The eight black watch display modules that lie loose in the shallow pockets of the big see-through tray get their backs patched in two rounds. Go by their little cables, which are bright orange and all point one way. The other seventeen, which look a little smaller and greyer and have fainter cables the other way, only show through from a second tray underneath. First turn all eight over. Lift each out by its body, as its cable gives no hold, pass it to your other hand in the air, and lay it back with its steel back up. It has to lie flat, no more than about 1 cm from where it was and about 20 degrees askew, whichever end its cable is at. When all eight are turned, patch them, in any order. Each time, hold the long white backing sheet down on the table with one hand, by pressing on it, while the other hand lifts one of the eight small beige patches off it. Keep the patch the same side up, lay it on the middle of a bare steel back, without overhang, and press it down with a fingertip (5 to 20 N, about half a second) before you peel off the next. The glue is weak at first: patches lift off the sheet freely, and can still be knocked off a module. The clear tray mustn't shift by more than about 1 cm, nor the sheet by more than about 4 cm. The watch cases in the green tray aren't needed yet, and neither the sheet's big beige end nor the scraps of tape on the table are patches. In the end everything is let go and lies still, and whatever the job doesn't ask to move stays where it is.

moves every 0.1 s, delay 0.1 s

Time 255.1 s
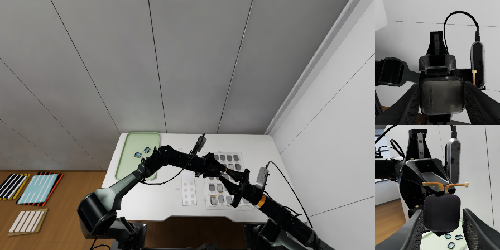C549 R534640309419483556554515583039 L535642310596523484524403502041

hold
R506502496 L495502502502501501490
R513503491 L490504505504501502490
R519498503498504502500 L494516511510503506504
R522493517496508505500 L499526514516505509500
R521491528493510506500 L503532515518507510490
R518489533492511506500 L504534515518507509490
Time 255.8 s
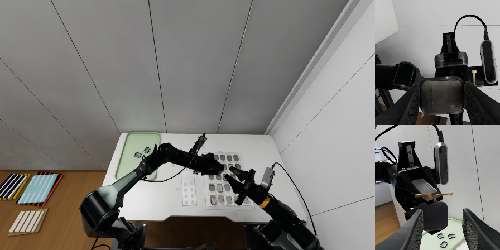C549 R541640312424483563560519578039 L534647314594531484530405492041

R515492533492510504500 L504529512515507508504
R515496536491511504500 L504528512515507508500
R518499539490513504500 L504528513516507508500
R517501537490512503500 L503527512515507507490
R519503538489513503500 L504529512515508507490
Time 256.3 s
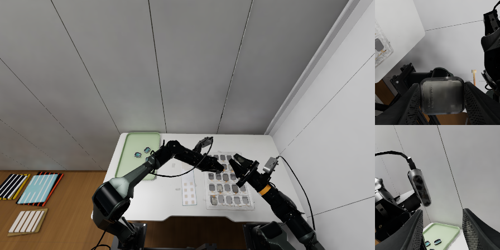C549 R547638326436487575570531565039 L536660320588545484539413470041

R520505540488514504500 L505530512516509508504
R518505536489513504500 L505527511514508507500
R519508536488513503500 L504528511515508508490
R520511537487513503500 L504530513516509508490
R518510532489511502500 L504526511514508507504
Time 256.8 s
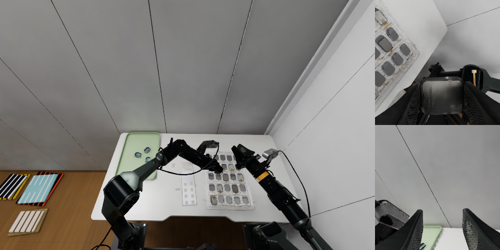C549 R554641342450498587578543546039 L538671326581557484543425451041

R518514531488512502500 L504529512515509507500
R518518532486513503500 L504531513516510507490
R516516527488511502500 L504526511514509506490
R515520527487511502500 L503528512514510507504
R516522528486511501500 L504531513515511507500
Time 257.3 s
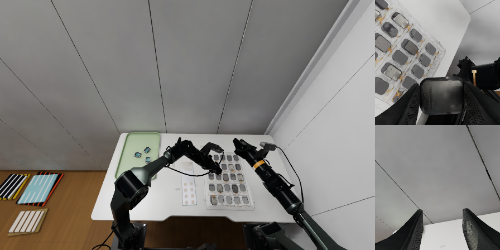C549 R560648355464515592582552524039 L539684331573567486542439433041

R513519523488509501500 L503525511513509506490
R513524521486510502500 L502528511514510507490
R513528522484510502500 L503531513515512507504
R511522517487508502500 L503524510512510506500
R509527515486508501500 L502528511513511506490
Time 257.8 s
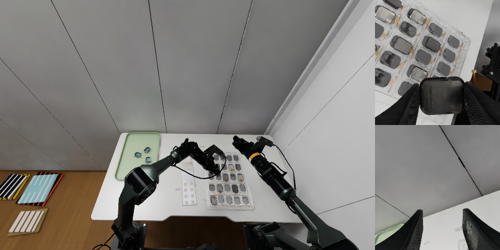C549 R565659364477533592584555502039 L541696336564576488537456418041

R508531516484508500500 L502531512515513507490
R507524513487506500500 L502524510512511505504
R505529510485506500500 L502528510513512506500
R504534509483507500500 L502531512514514507500
R503526507487505499500 L502524509511511506490
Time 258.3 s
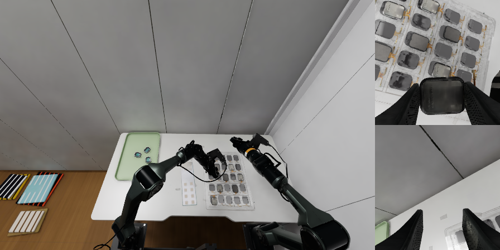C549 R567671370485551585582554482039 L541708340556582491526472408041

R501529504485505499500 L501528509512512506490
R499533503483505500500 L502532511513514507504
R498526502486504500500 L502524509511512505500
R496528499486503500500 L501527508510512505500
R494526498486502500500 L501527507510512505490
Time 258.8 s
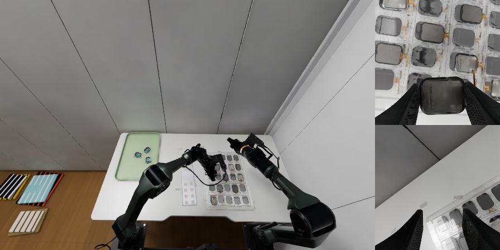C549 R569683371492568573581548465039 L542719343548588494513486402041

R494526497486502500500 L502527508511512505490
R495517497490501500500 L501519505508508504504
R496513497493500500500 L501515503505505502500
R495510497494500500500 L501513502504504501500
R495510497494500500500 L501513502503503500490
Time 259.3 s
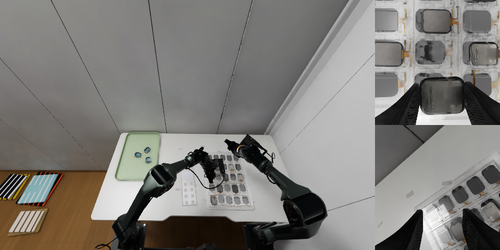C549 R567693370494579561579541455039 L542730345542591497501496400041

R495509497494500500500 L500513501503503501490
R496507498495500500500 L499512500502503501504
R496506498496499500500 L499511498
R496506498497499500500 L499511498501502501490
R496506498497499500500 L499511498
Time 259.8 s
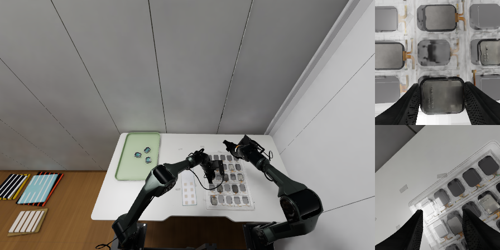C549 R566697369494583555579538451039 L542734347542591499499499400041

R497505498497500500500 L499510498501502501504
R498503499 L498508497
R498501499 L499505497
R498500500 L499503497500501501490
R498499500 L499502496
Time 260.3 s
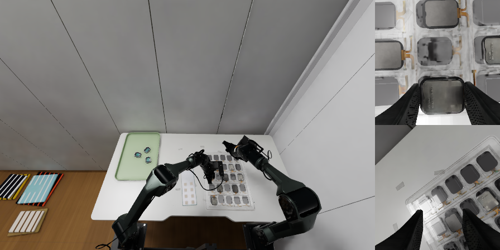C549 R566698369494585553579536450039 L542736347541591499498500400041

R498499500 L499502497500501500504
R498499500 L499502497
L499501498
L500500498500500500490
hold
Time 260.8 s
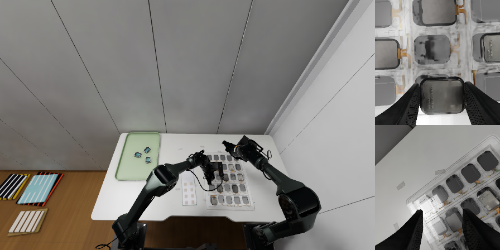C549 R565698369494585552579536450039 L542737346541591499497500400041

L500499499500500500504
L500498500
L500498501
L500498501500500500490
L500503501
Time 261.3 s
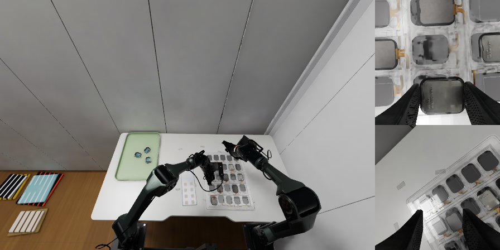C549 R565698369494585552579536450039 L542737346540591499496500400041

L500507501500500500504
L501509501
L500511501
L500513501500500500490
L499513500
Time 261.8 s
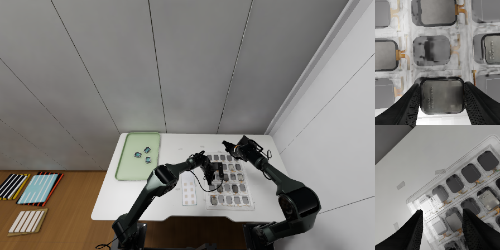C549 R565698369494585552579536450039 L542738346541591499496501400041

L499514500499500501504
L499512500
L499509500
L500505501
L500502502500500500490
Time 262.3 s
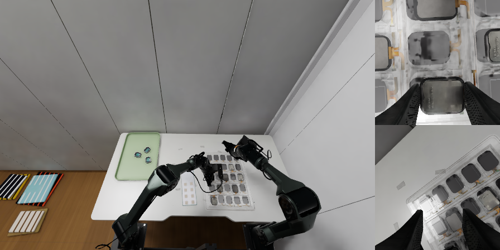C549 R565698369494585552579536450039 L542742346540591498496500400041

L500502502
L500502501500499500504
hold
hold
L500500501500500500490
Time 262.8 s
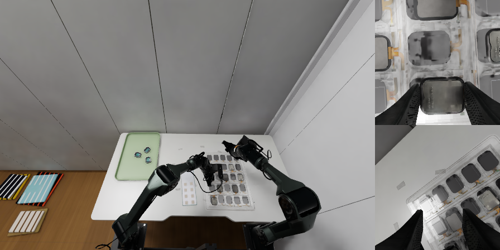C549 R565698369494585552579536450039 L542742346540591498496500400041

R500500500500500500491 L500500501500500500514
R500500499500500500491 L500500501500500500506
hold
hold
hold
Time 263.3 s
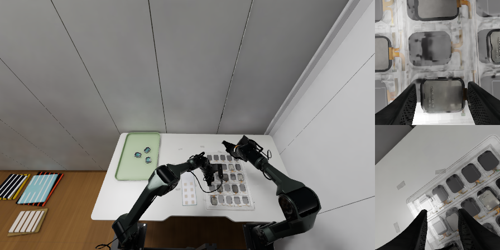C549 R565698369494585552579536450031 L542742346540591499496500400047

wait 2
L499494500
L499487500
L487481503499499500500
L476475506499498500500
L465476509497494501500
L459480510494491502500
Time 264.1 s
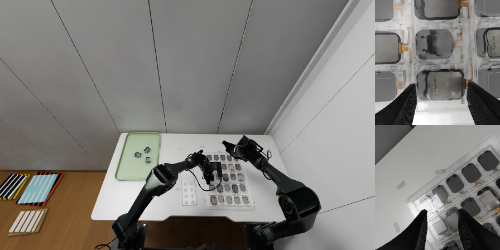C549 R565698369494585552579536450031 L540738347541591499497500400047

L461484508492490502500
L460487507489487502500
L459488507487483502500
L470491503490486501500
R509505496497498500500 L472493503489485501500
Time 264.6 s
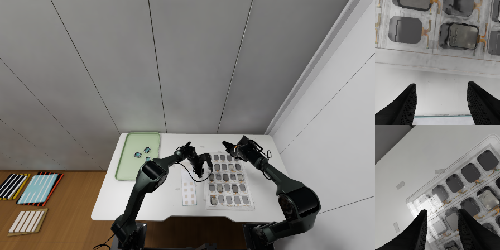C549 R565698369494585552579536450031 L523731354539592497515490402047

R519510492494495500500 L471494504487483501500
R505514485491491500500 L472495502486482501500
R488516479490489501500 L473495502487483502500
R475516477490489501500 L477496501489485502500
R469517477490489501500 L480496500489486501500
